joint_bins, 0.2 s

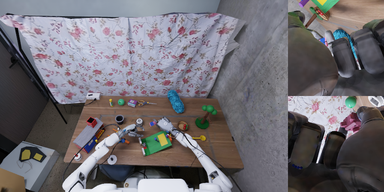R joints -42 -41 -30 -95 -74 19 -23, 587 -40 166, 66 36 -65, -52 -41 -75, 22, tips -56 -152 228, -54 -183 229, -26 -142 131, -7 -150 124, 12 -154 121. L joints 43 57 38 -99 -18 -13 -14, 495 71 148, -22 -83 -51, 97 -13 -21, 45, tips -57 138 228, -58 194 228, -20 146 129, -1 149 124, 18 153 119. Camera -65 66 1251, 66 -1 -75, 0 -100 0

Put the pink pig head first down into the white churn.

128 128 128 128 128 128 128 0 128 128 128 128 128 128 128 128 128 128 128 128 128 128 128 129 120 128 136 117 127 128 125 128 128 128 128 128 128 128 128 128 128 128 128 128 128 128
